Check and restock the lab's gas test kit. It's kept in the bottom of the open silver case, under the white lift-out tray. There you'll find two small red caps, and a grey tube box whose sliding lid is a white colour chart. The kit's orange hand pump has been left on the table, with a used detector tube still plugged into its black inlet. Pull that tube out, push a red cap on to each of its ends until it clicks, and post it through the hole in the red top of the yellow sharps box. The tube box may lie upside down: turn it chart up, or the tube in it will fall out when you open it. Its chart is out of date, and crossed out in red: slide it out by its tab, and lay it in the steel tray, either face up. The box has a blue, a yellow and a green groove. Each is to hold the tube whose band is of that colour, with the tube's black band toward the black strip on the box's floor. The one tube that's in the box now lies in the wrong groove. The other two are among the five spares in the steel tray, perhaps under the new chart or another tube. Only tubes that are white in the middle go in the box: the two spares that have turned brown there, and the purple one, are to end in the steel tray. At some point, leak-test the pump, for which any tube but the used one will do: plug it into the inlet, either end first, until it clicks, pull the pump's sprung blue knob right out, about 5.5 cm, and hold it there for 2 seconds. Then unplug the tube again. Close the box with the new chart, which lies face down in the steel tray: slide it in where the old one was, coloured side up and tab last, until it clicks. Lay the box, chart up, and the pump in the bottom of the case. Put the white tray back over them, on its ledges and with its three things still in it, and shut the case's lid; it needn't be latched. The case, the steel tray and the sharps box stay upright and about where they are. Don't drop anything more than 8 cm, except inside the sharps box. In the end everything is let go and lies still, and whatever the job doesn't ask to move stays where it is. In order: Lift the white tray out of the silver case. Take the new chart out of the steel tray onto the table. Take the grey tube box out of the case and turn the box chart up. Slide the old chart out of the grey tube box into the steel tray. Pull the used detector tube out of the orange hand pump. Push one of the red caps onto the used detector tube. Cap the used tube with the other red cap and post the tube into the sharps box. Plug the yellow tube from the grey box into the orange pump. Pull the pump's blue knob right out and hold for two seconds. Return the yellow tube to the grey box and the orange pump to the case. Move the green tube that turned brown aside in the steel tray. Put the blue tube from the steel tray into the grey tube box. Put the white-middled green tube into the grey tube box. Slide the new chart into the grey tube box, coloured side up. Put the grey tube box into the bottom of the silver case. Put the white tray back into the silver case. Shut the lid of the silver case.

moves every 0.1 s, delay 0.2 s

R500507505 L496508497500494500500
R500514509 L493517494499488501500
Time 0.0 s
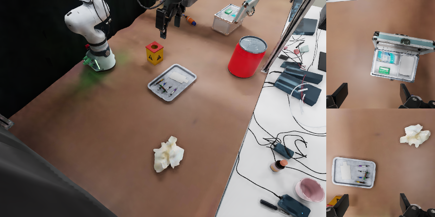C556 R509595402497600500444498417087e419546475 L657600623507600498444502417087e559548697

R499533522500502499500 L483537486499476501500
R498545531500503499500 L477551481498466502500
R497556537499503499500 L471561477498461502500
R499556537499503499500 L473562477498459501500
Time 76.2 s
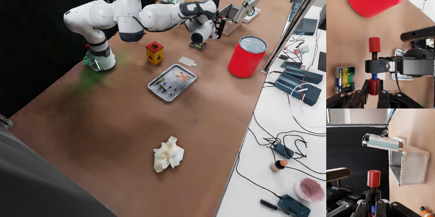C556 R594654547550511586494599490009e465601446 L584654547477571433464430438019e555552682

R497500505 L506498499
R497500505 L506498499
R497500505 L506498499
R497500505 L506498499
R497500505 L506498499
R497500505 L506498499
R497500505 L506498499
R497500505 L506498499
R497500505 L506498499
R497500505 L506498499
R497500505 L501498502
R497500505 L497498505
R497500505 L497498504
R499500502 L499498501
L501499499500500500517
L501499499500500500517
L501499499500500500517
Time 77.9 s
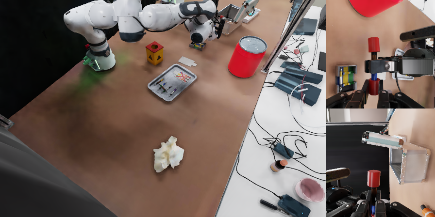C556 R593654549549511586494599491009e465601446 L583654549478571433464430438019e554551683

L500500500500500500510
R507500495 L491500505
R514499491 L483500510
R505501486501497507491 L472505523506495501524
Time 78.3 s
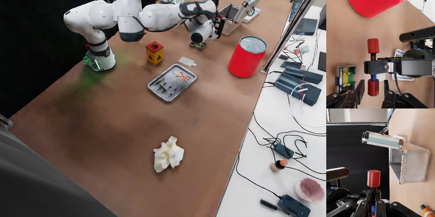C556 R593654548549511586495599490009e465600446 L583654549478571433464430438035e552550684

R490503484502493514491 L469511533513491503524
R462503481501489524491 L478517532519488503522
R470501487501492516491 L493516523518487503513
R458503488500491519491 L501519519519486503500
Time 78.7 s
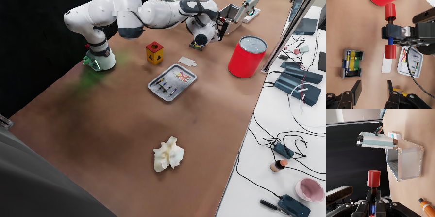C556 R590655542540517590476597493009e463595448 L571658559482579442474439425055e547548687

R477503495502495514491 L498519519517487503500
R459504487500491519491 L496521523518483502500
R476499491501495513491 L497519522515483501500
R457504487501491519491 L496524526518480501500
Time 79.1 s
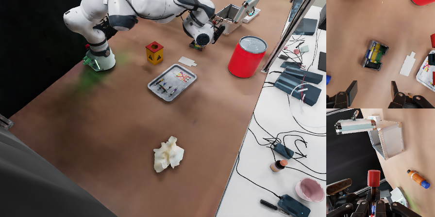C556 R577655538526523594455589491009e458586447 L570666567487591461496460409059e546548688

R476501492501496514491 L497518520514483501500
R459503486500492518491 L497525526515479500500
R477500491500496512491 L497519520510481500500
R458503487501493517491 L495528530513477499500
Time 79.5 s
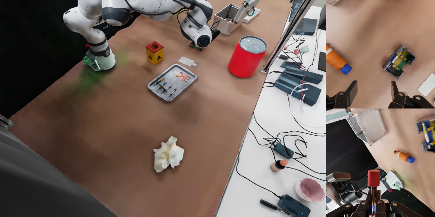C556 R563656534512526596436576487009e454580446 L569675576493598479524481405059e546548686

R476501491501497512491 L497519521509481500500
R458503487500494515491 L495529531510475499500
R451501483500494521491 L492535537509464499500
R432504479500493525491 L493534537507472498500
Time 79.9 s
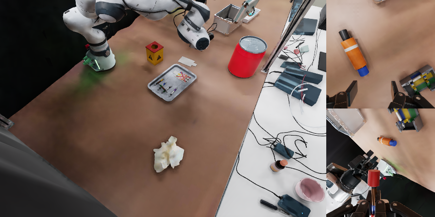C556 R550657529499526596423562483009e449576446 L567685587497600493555496416059e546549684

R436502476500496522491 L495521519502483498500
R436503480499496520491e478476508 L500506507501492499500
R437503482498497519491e479475513 L501501503
R438503481498499517491
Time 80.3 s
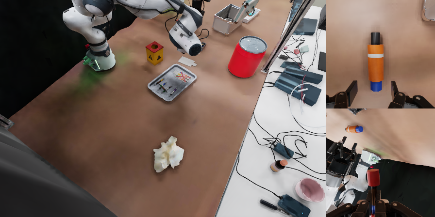C556 R522659521482523596409533475009e441569446 L564695598500600500577500436059e546550682

R438502480498500515491
R440503480498500514491
R445502482497500513491
R462501489498500509491
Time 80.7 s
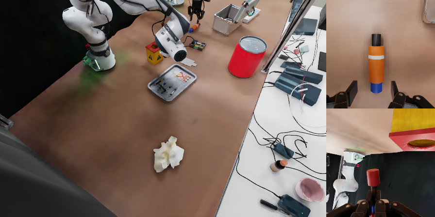C556 R497660512476521595404510473009e432560451 L565695597501600500577500436059e546550682

R476500492499501505491
R492500497
R496500498
hold
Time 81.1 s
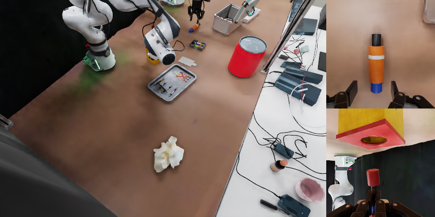C556 R486661509475521594403500474009e427556454 L565695598501600500577500436059e546550682

hold
R500508503 L503508503500500500494
R500517506 L506515507500500500494
R500527507 L510526510499500500495
R501530505 L512531511
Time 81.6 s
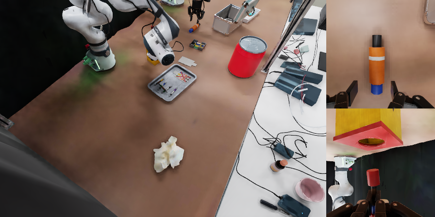C556 R486663510474521594404500474009e428557453 L565698599501600501577500436053e547551681

R502527499 L509527507
R503523496 L504520502
R502519494 L500513498
R501518495 L500512499
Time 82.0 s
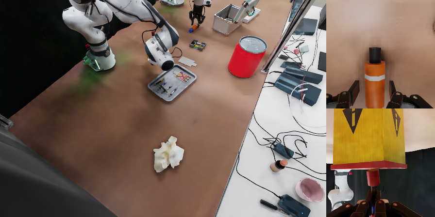C556 R486675511475521594403500474009e432563446 L569708603500600500577500436053e551554676

R501511497 L501508499
R501504499 L501503498
R501499499500499500536 L501500498500500500460
R500499500500499500536 L500500499500500500460
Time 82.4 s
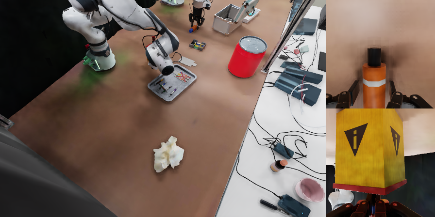C556 R486679509475521595403500474009e435567442 L569712603500600500577500436053e552556673

R500499500500500500535 L500500500500500500460
R500500500500500501526 L500500500500500500460
R500500500500500500516 L500500500500500500463
R500500500500500500506 L500500500500500500463
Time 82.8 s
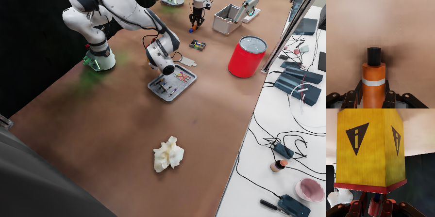C556 R486679509474521594404500473038e435567443 L569711602500600500577500436037e552556673

L500500500500500500463
hold
hold
hold
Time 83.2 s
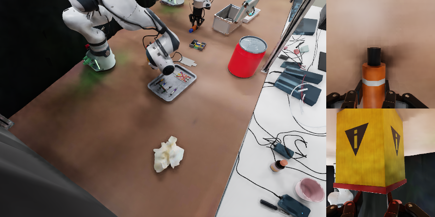C556 R486679509474521594404500473045e435567443 L569711602500600500577500436037e552556673

hold
R502492495
R503485490
R506468485500500498494
R507457485500499496495
